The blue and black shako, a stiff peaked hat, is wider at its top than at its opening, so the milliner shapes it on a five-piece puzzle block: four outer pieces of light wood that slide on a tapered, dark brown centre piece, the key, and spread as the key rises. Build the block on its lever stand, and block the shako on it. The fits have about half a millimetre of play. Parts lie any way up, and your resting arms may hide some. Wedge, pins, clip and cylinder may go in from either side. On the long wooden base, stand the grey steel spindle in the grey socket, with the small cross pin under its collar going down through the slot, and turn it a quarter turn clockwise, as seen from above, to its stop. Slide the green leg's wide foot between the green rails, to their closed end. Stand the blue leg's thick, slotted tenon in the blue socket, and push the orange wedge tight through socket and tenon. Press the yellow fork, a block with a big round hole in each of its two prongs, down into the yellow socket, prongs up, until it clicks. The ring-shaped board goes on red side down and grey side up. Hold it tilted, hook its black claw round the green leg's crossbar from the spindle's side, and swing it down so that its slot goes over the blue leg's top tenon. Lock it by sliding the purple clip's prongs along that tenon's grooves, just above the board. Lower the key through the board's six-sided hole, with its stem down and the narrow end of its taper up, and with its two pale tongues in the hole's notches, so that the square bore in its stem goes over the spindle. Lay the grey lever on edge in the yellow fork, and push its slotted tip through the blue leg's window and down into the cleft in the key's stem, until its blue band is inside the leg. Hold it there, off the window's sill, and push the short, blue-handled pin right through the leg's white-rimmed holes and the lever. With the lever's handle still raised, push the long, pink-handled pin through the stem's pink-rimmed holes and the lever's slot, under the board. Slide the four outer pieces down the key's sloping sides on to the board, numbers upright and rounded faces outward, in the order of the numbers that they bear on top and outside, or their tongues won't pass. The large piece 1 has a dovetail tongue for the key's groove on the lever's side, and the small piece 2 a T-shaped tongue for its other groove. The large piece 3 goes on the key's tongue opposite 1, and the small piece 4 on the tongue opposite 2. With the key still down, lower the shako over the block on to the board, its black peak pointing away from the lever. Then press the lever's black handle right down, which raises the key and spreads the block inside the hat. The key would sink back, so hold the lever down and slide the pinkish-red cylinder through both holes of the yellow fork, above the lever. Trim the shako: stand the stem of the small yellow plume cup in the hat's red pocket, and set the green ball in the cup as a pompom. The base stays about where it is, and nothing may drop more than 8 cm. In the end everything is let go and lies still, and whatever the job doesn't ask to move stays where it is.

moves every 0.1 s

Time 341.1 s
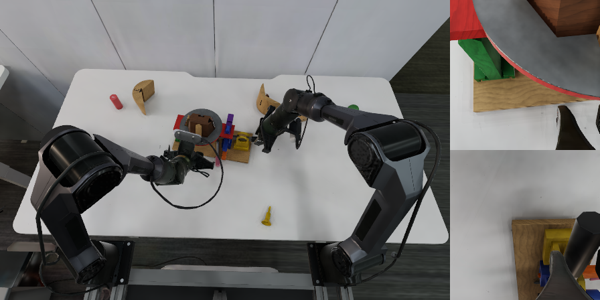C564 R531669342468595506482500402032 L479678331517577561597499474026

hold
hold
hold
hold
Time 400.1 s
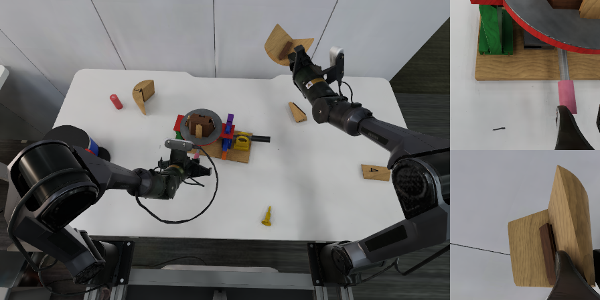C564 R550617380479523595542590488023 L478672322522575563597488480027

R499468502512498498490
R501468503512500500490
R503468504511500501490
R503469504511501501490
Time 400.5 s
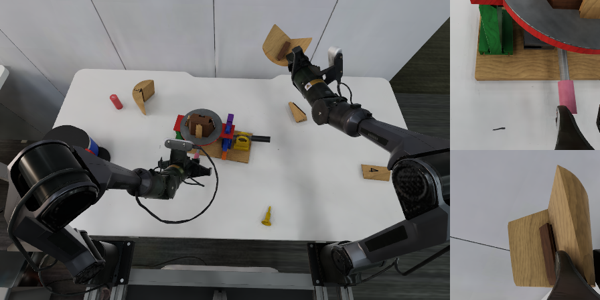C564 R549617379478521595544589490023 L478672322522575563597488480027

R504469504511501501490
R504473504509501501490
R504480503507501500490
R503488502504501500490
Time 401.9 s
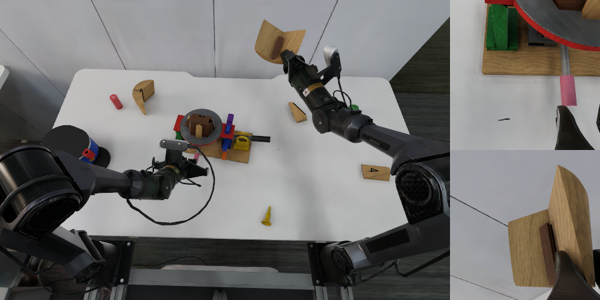C564 R542612375466509593555583513023 L475670320522576562597486482027

R470512478504486490490 L488497495496497499500
R469514475505485489490 L486495495495496498500
R473514477504487490490 L487496495495496498500
R471517474504486490490 L485494493493495496500
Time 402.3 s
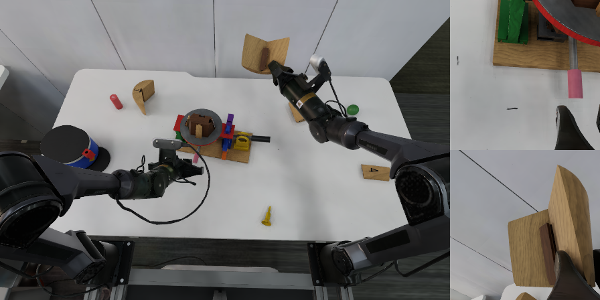C564 R535615368454508588560576525023 L472668318522578559598483487027

R470519472504485489490 L483491490491493494500
R473518474503486490490 L484491490492494494500
R472520471503485489490 L487490488491494492500
R472522469503485489490 L488487487490493489500
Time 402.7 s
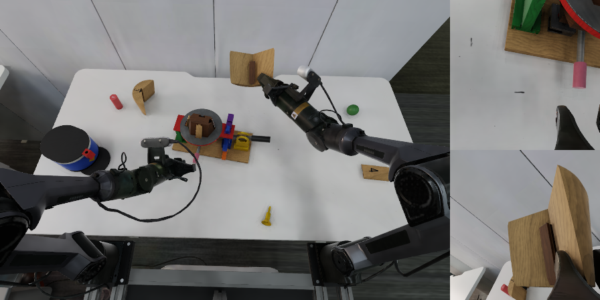C564 R528618362444509582563568536023 L467664316523581554597476495027

R476521471503487490490 L491488488491494489500
R475523469503486489490 L494487487490493488500
R475525467504485488490 L497485487490493486500
R479523470503487490490 L498486489491494488500
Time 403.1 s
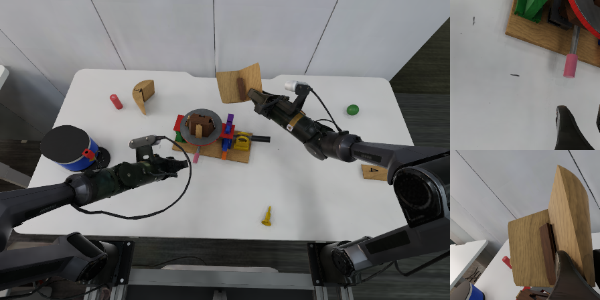C564 R521624352432512572564557551023 L465658312532582548592461506027

R479525468504486488490 L501484488491494486534
R478529466504485487490 L502480488490493485534
R482526471503488489490 L503483490492495488521
R483529469504487488490 L505481490490493487500
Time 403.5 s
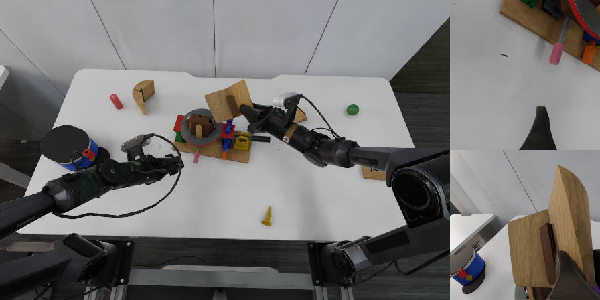C564 R515629343424516563563545564023 L465653308541581542584449517060

R483531466505487486490 L507476491489492485500
R484534464508486483490 L509472492487490484500
R484535464509485482490 L511472493485489485500
R487535467510486482490 L511476497483488487500
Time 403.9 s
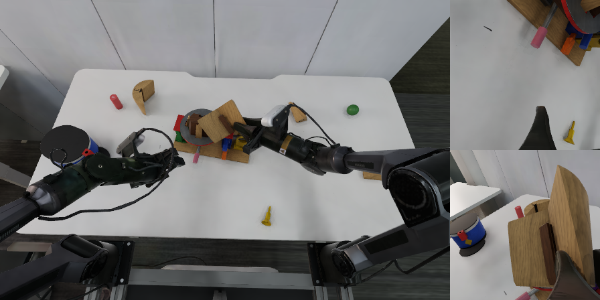C564 R511636333419522554559526577023 L468645305550579535572440534060

R489534469511487482490 L511478500481487489500
R492532472512488482490 L512481504481487491500
R493530474512488482490 L513484506480486492500
R495528476513489482490 L513490510479486493500
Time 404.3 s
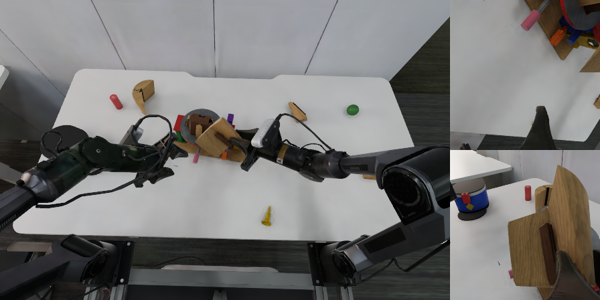C564 R509643327417529548550501586023 L472638306554580527558441556060

R496528477513489482490 L514492512478487493500
R497528478512490483490 L515495515478488493500
R498527479511491484490 L517496517479488493500
R499522481508492487490 L517498519480489492500
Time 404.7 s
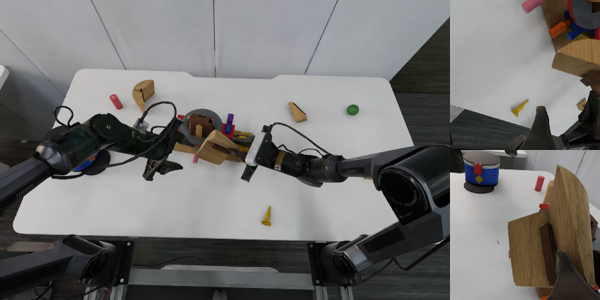C564 R507647322417533544538477589023 L477636311557580517546452575060

R499519483505494490490 L516498518483491491500
R500516486502496493490 L512499514487494492500
R499515486500496495490 L510500511490496493500
R500513487499497496490 L509500510491497494500
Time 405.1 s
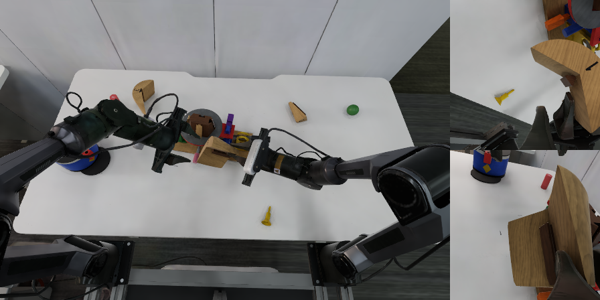C564 R507648319416535542532468589023 L481636316562578511537459583060

R500512488498498497490 L508500510493497495500
R500512488498498497490 L507500509494498496500
R500511489497498498490 L507501508495498496500
R500510491497499498490 L507502508495498496500
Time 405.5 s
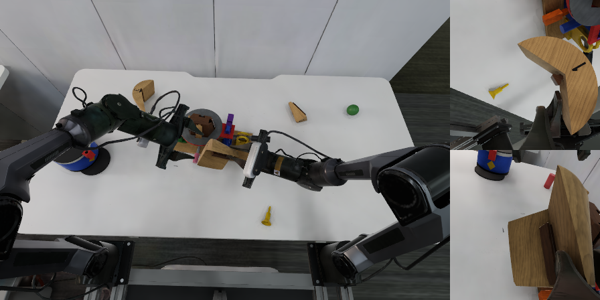C564 R507649318416536541529465589023 L483636318565576508534462586060

R500509492496499499490 L507503508496498496500
R501509492496499499490 L505502506497499497500
R501510493496500499490 L503501505498499498500
R501510493496500499490 L501501504
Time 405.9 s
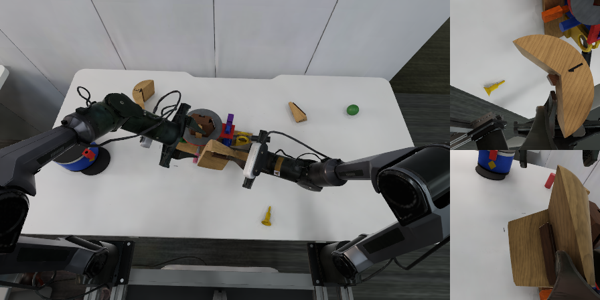C564 R507649317416536541529466589023 L484637319567574507531463588060

R500508493497499499490 L501501503
R500506496 L501501503
R500503498 L501501503
R500502499 L500500502
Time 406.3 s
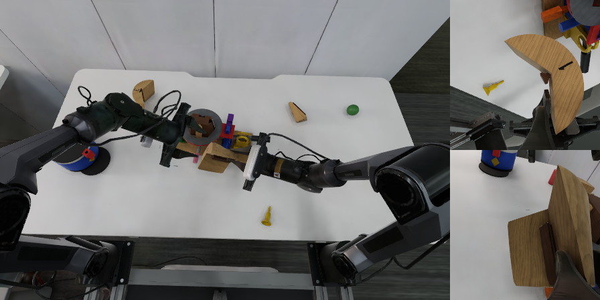C564 R507651316416538540528467590023 L485637319567574507531464588060

hold
hold
hold
hold
L507508501499500500500
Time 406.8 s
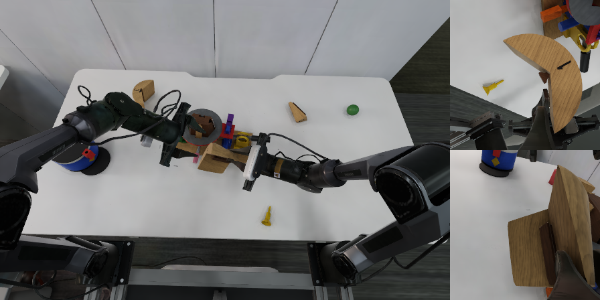C564 R507651316416538540528467590023 L485637320567574507531464588060

L514515502
L512513503
L512511503
L511511503500500500500
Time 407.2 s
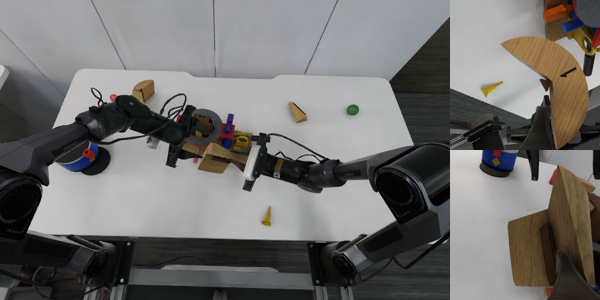C564 R507651316416538540528468590023 L488641320567574506530466589060

L512512502
L512512502
L508507502
L507506502
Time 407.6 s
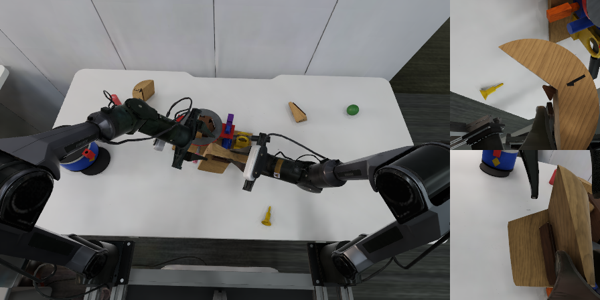C564 R507651316416538540528468590023 L491644320568574504531467589060

L507505502
L507506501
L505505501
L506505501
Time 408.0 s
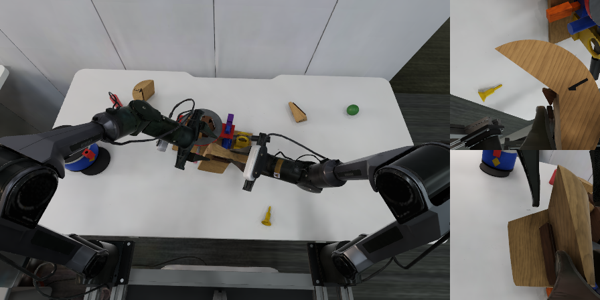C564 R507651316416538540528468590023 L493646321568573505531466589060

L506506501
L507506501
L505504501
L503502501
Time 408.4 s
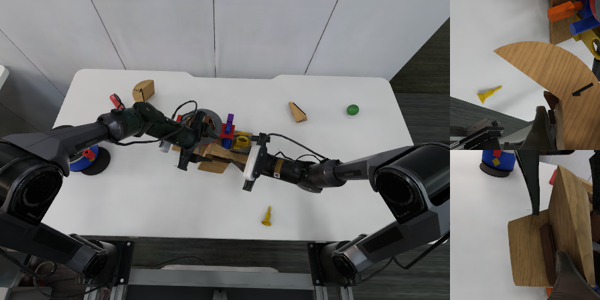C564 R507651316416538540528468590023 L494647321568574504531467589060

L502500501502500501460
L501500501502500501460
L501500501502500501460
L501500501502500501464
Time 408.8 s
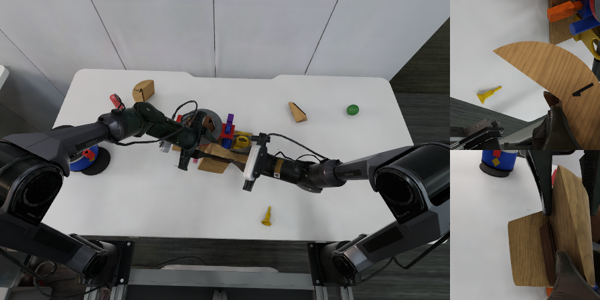C564 R507651316416538540528468590023 L494648321568574505531466589037

L501500500501500501464
L501500499501500500464
hold
hold
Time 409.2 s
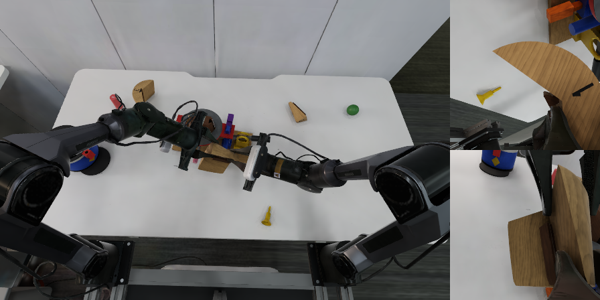C564 R507651316416538540528467590023 L494648321567574505531466589037

hold
hold
R499499499500500500516
R499499499500500500516
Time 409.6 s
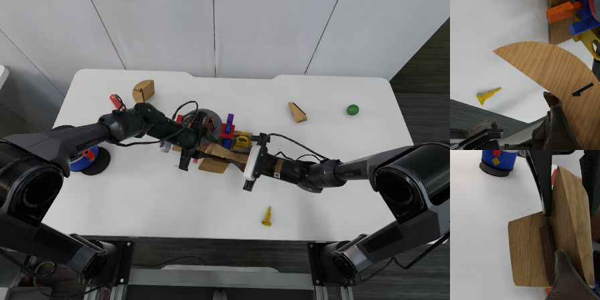C564 R507651316416537540528468590031 L494648321567574506531465589037

R499499499500500500512
L500497500
R501502500 L500497501
R501502501 L500497501
R510499498 L500497500
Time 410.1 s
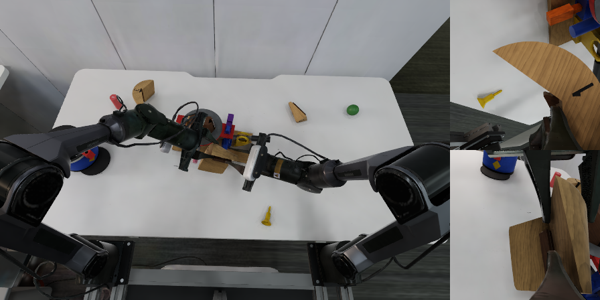C564 R507650316416536540528468590037 L494648321567574506532465588037

R516497495 L500497501
R516498494 L500497501
R515500492 L500498501
R514501493 L500498502
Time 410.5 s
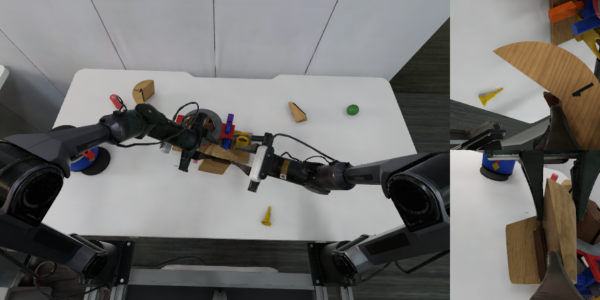C564 R510648315416536540528466590037 L495648320567574505532465588037

R514501493 L500498502
R513501493 L500498502
R510501494498501499500 L500499501
R509501494
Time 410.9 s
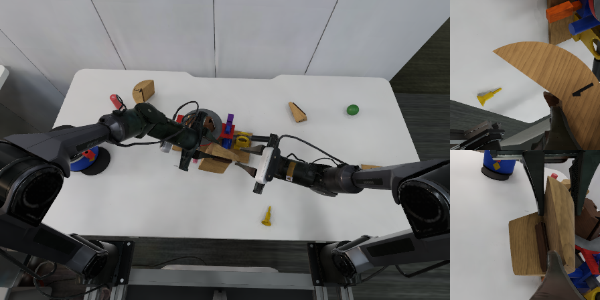C564 R513647313416536540529467590037 L495648321567574505531465588037

R510501495
R511502495
R508503496
R506505496
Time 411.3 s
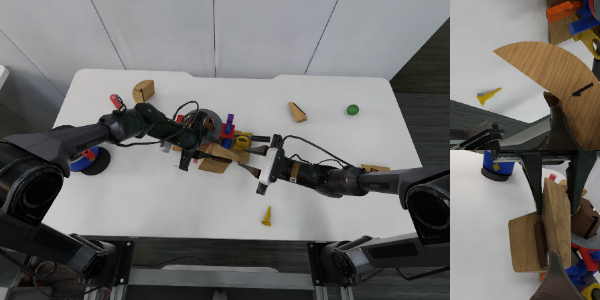C564 R515645312416536540529467590037 L495648321567574505531465588037

R504505497
R504505498
R504505498
R504505498
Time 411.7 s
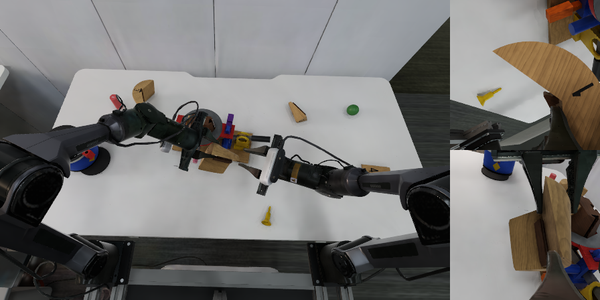C564 R516646312416536540529467590037 L495648321567574505531465588037

R503504499
R501503499
hold
hold
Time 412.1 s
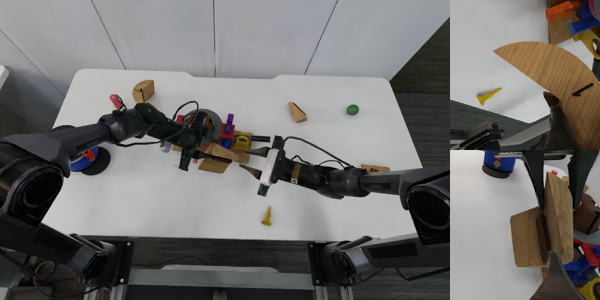C564 R516647312416537540529468590037 L495648321567574505531465588037

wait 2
R505498504501501498500
R510496508501503498500
R515494519502507496500
R516493529502511496500
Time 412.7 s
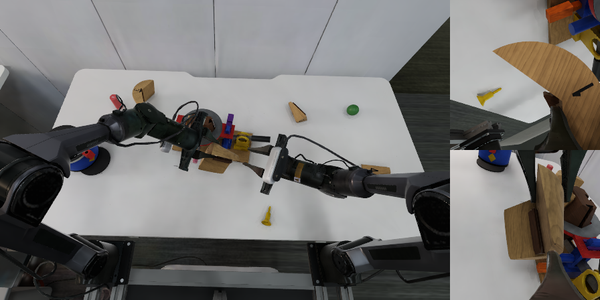C564 R519646314419540544531466589037 L495648321567574505531465588037

R520492537502514495500
R524491541502517495500
R523491537502516496500
R527491534501517496500
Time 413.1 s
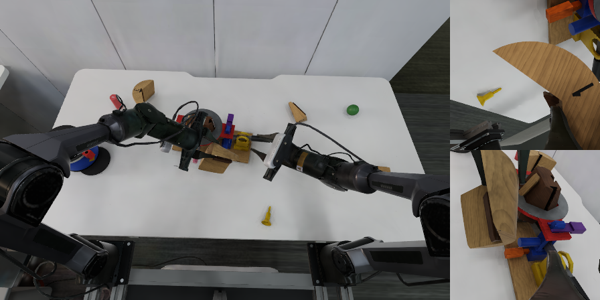C564 R526645325430544556542463583037 L495648321567574505531465588037

R531491532501518496500
R530491529501516497500
R534492525500517497500 L503499499502504502490
R538491523500517497500 L505497499505507503490
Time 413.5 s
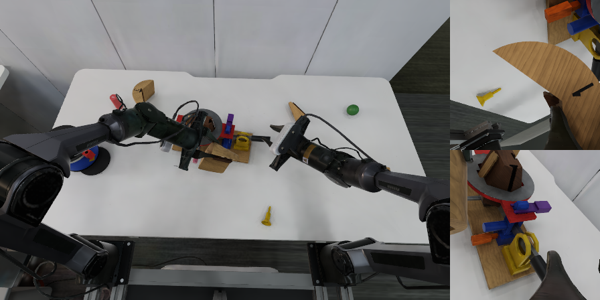C564 R536645332444548567555461574037 L495647321567574506532464588037

R529492517501513498500 L504498500505506503490
R527492514501512498500 L509496498507510504490
R528492511501512498500 L513493497509514505490
R526492510501511498500 L518489498512517506490
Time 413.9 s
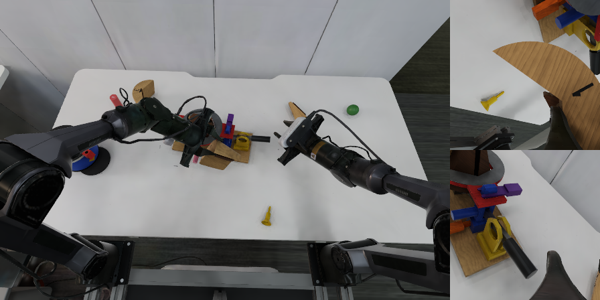C564 R545644336455550573563460566037 L498644322565576505543458580037

R522493508501509499500 L520489498513518507490
R513494506501505499500 L521488500514518508490
R507495505 L521488501514518509490
R503495504 L521488503515518509490
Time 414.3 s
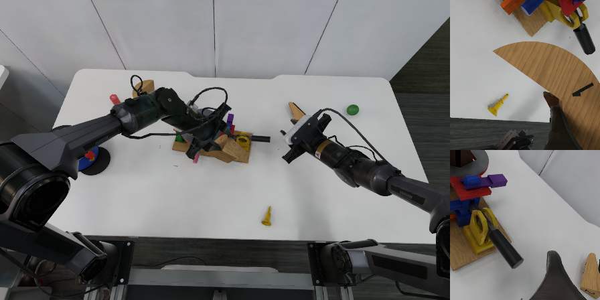C564 R550643337459552575566460563037 L505638322560580505561450562037

R501495504 L521487505515517509490
R501494504 L521485508516516509490
R501494504 L521483510517515508490
R501495504 L521481514519515508490
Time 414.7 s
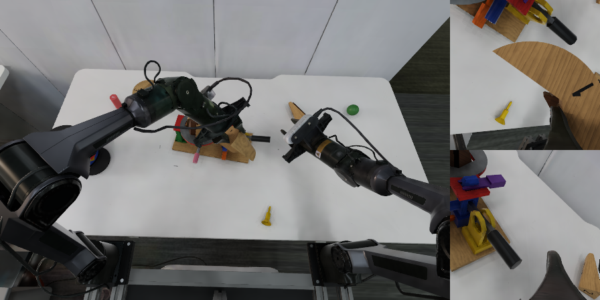C564 R550643337460551576566459563037 L511632324555583508574447543037

R500496503 L520479516519514508490
R500498502 L517478521520514508490
L515477526520513508490
L506480533519513508490
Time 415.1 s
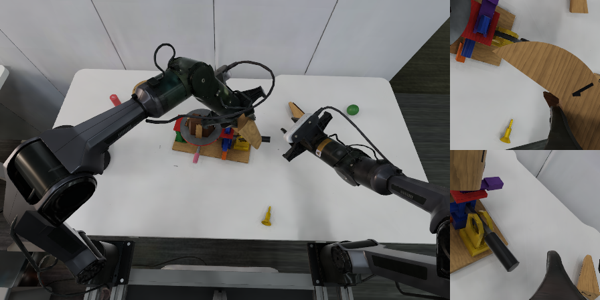C564 R550642338460551576566459562037 L517621331550585518583447518037

L498483538518514508490
L495491531514511507490
L484498531512511507490
L476502532512512507490
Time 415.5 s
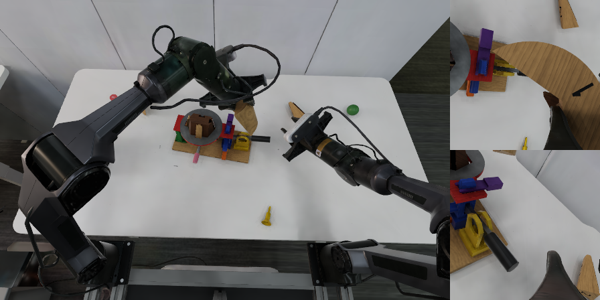C564 R550642338460550576567459562037 L514617340547585523588452499037

L476503531511513506490
L472506528512514506490
L469509524513516507490
L477509516511513506490
